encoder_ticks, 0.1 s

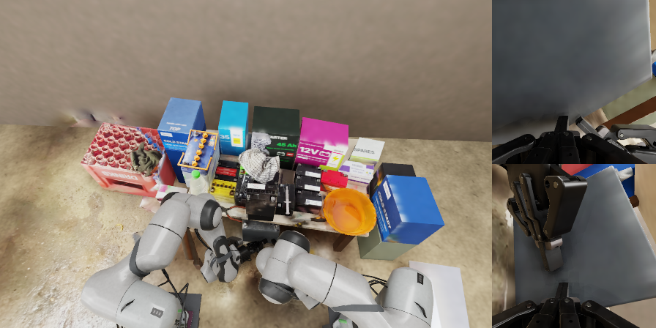R joints 67 91 -8 -114 -147 86 132, 380 -68 84, 84 50 -21, 36 -22 90, 0. L joints -15 92 -10 -105 -145 95 143, 382 -22 78, 58 -79 -20, -38 -48 79, 0. Camera -87 36 1490, 55 4 -83, 6 -100 -1
2809,3089,1954,750,374,3027,3556,0,1878,3090,1934,854,403,3126,3679,0

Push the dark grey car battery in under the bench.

2795,3089,1930,767,380,3030,3547,0,1889,3091,1927,879,393,3113,3672,0
